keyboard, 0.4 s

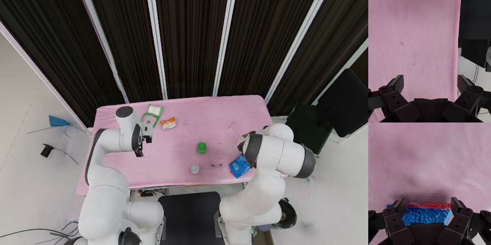R 438 1190 511, 1 100 -3, 69 -3 -73, 71. L -245 926 457, 1 100 1, 6 1 -100, 85. Camera 1235, -2 83 55, 100 2 0

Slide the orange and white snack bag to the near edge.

R> a29 r63 s27 z14
